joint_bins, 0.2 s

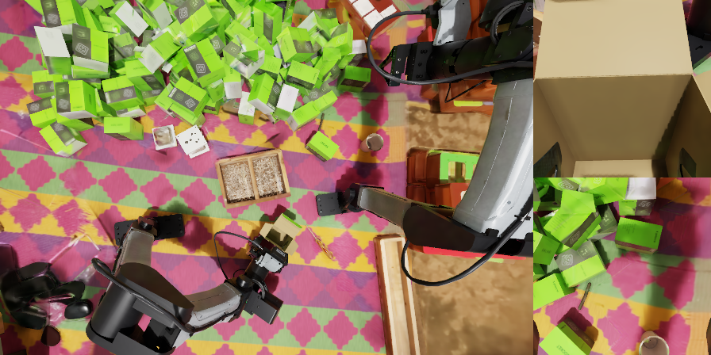R joints -13 78 97 -82 -7 -11, 282 -356 299, 47 1 -88, -1 -100 -1, 98. L joints -125 115 54 -7 -69 -69, -71 -67 42, 69 -64 -33, -67 -74 3, 68. Camera 52 -1 720, 8 -8 -99, -13 -99 7

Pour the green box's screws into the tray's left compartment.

128 128 128 128 128 128 255 128 128 128 128 128 127 170
